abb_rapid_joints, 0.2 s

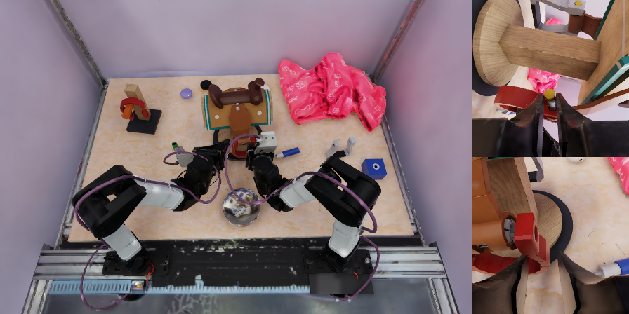R joints 48 101 32 57 39 14, 355 -67 84, 97 13 -19, 11 -99 -10, 35. L joints -46 96 32 47 -34 -104, 350 32 124, 95 -19 -25, 26 4 97, 12. Camera -161 -26 951, 49 2 -87, 0 -100 -3
T_ROB_R: MoveAbsJ [47.5,101.4,32.2,56.6,39.3,13.7], vmax, fine, tool0;
T_ROB_R: g_MoveTo 34.7;
T_ROB_L: MoveAbsJ [-46.4,95.5,32.2,46.8,-34.4,-104.2], vmax, fine, tool0;
T_ROB_L: g_MoveTo 11.5;

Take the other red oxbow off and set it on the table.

T_ROB_R: MoveAbsJ [47.6,101.7,32.3,56.5,39.7,13.7], vmax, fine, tool0;
T_ROB_R: g_MoveTo 35.6;
T_ROB_L: g_MoveTo 0.0;
